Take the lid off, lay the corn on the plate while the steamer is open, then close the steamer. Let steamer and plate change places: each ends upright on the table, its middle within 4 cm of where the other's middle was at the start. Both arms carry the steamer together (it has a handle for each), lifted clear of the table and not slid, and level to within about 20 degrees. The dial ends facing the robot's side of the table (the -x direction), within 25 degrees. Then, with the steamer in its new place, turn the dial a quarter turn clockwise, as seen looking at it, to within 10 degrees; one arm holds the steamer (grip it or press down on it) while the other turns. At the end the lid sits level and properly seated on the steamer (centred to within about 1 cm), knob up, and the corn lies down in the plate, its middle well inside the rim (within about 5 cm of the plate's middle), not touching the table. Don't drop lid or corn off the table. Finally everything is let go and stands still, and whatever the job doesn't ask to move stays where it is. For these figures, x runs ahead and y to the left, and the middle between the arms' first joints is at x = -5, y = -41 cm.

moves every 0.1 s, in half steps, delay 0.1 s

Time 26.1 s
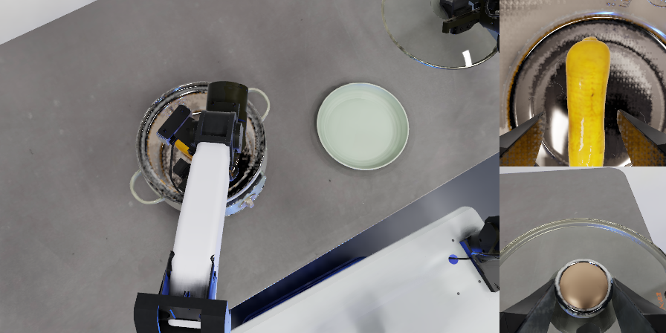C576 R592652366471561574593501536046 L474683300470594514558507581060

R496470509512498504490 L496516509503502499460
R496470509512498504490 L499506506503502499460
R496470509512498504490 L503500504500502500460
R497470510513500502490 L504500502500502500467
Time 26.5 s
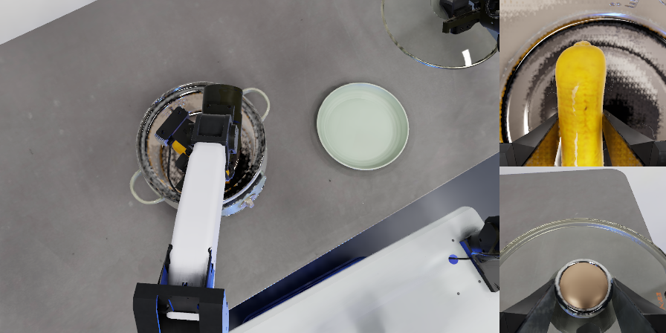C576 R591651366470560574593501537046 L473686301470594514558506581032

R497470510513500502490 L502500501500502500468
R497470510513500502490 L502500501500502500469
R497470510513500502490 L502500501500502500469
R497472510510500503490 L502482501501506498490
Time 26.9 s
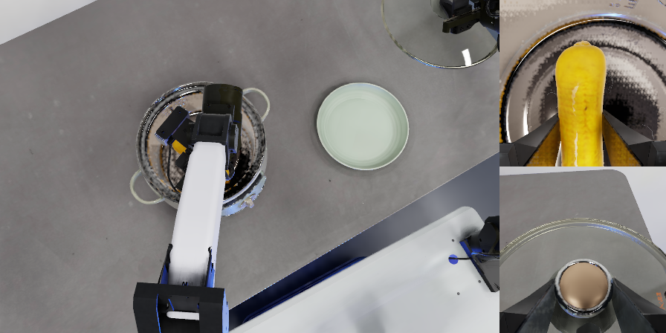C576 R591650366470559575593501537046 L473686301470594514558506581032

R498478508508500502490 L502464501503510499490
R497482505506500501490 L504426502506516496490
R497484505506500501490 L504394502509522496490
R497484505506500501490 L508378502510528494490
